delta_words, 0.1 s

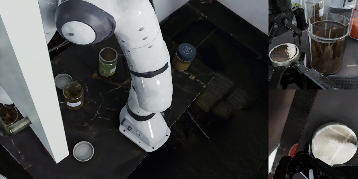R -346 992 501, 0 100 0, 96 -1 -29, 88. L -366 939 376, 87 30 38, 40 0 -92, 88. Camera 1004, 13 85 51, 99 -15 0

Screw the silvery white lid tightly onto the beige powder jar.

R down 5 tipaway 0 L right 0
